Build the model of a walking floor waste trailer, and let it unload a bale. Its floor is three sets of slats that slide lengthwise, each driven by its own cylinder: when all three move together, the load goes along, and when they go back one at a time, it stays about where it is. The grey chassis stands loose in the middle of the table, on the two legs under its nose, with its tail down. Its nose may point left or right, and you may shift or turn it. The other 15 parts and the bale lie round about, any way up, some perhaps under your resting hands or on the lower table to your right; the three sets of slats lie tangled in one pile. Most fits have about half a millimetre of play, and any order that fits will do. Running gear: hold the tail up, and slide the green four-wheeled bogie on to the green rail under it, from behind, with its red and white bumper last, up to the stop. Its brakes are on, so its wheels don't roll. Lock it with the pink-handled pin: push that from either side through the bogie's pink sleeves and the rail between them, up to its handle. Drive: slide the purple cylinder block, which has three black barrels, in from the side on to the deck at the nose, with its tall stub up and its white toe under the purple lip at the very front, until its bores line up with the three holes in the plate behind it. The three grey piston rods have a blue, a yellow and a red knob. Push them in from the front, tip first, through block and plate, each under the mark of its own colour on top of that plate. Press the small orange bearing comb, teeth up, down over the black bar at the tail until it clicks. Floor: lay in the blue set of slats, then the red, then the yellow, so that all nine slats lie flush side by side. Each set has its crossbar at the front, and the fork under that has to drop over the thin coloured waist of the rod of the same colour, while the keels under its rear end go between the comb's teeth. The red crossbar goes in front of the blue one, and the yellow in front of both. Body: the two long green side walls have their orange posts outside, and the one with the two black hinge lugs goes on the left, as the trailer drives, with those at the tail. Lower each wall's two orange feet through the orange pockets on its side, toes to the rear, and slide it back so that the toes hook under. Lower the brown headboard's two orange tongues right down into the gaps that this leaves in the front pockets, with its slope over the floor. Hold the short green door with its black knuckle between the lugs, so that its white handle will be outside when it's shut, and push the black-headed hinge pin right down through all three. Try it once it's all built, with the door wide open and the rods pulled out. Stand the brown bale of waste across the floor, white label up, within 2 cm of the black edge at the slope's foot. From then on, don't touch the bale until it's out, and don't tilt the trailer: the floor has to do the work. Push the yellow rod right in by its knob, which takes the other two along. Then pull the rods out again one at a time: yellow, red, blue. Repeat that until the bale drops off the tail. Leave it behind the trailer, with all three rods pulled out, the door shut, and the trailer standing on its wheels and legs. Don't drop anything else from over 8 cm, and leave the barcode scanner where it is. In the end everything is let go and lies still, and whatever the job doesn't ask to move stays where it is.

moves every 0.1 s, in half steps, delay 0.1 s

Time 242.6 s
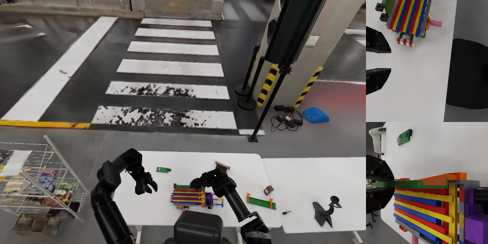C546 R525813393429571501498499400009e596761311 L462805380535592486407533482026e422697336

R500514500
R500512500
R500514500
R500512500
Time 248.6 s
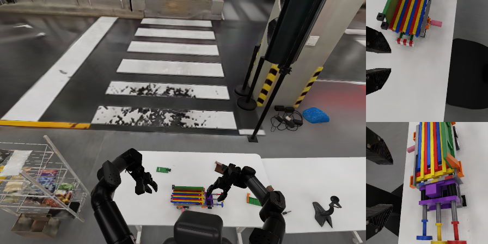C546 R560807368460585466591534478067e615735326 L462805380535592486407533482026e422697336

R504500501e501488508
Re503488506
R506500501
R506500501
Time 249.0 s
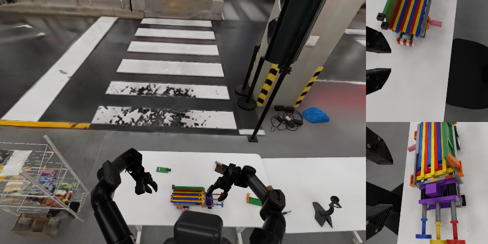C546 R560807368460585466592534479067e615734327 L462805380535592486407533482026e422697336

R504500501
hold
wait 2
R522504499508484499500
R546510496514468498500
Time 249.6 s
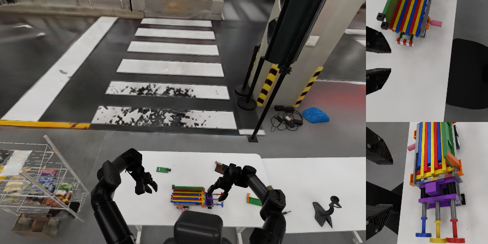C546 R562807368461586466592534481067e615733327 L462805380535592486407533482026e422697336

R552510497516464498500
R550510499514466498500e496446531
R548510499514466500500e515402536
R570508499518458496500e528394526
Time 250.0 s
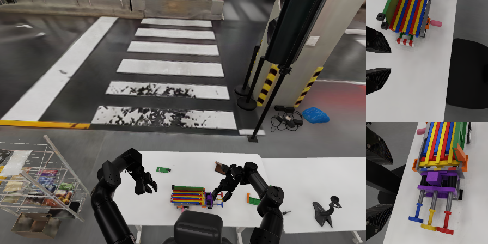C546 R569810367469589467594535504067e613730331 L462805380535592486407533482026e422697336

R588510492519452493500e538414509
R596510491520446495500e545436492
R592508492520446495500e550450479
R584508493520446495500e553456473
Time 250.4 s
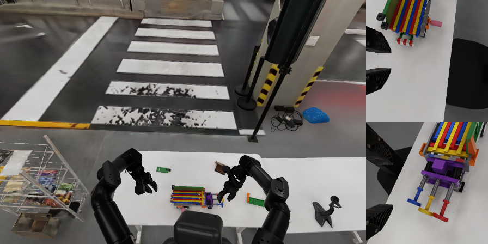C546 R580812367478593470591531528067e618718332 L462805380535592486407533482026e422697336

R572508492520448497500e554460466
R557508488518454498500
R550510485514460498500
R551512487514462498500
